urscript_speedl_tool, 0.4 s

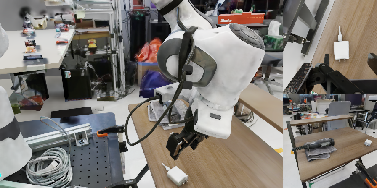R 114 396 451, -19 95 26, 82 1 57, 68. Camera 497, 0 44 90, 100 0 0

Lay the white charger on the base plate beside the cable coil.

speedl(in_tool([-0.005, 0.000, 0.047, 0.01, 0.00, -0.01]), a=5)
rq_move(62)
